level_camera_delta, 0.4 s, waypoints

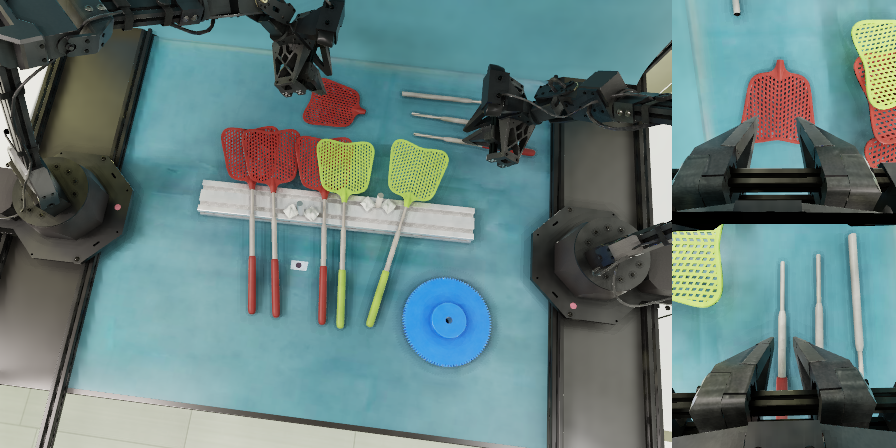R 264 856 435, -58 81 13, 14 -6 99, 19. L -10 817 522, 54 83 -15, -24 -2 -97, 35. Camera 897, 1 96 29, 100 -1 0

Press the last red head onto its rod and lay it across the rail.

R503505499498501500499 L518508497500500500485
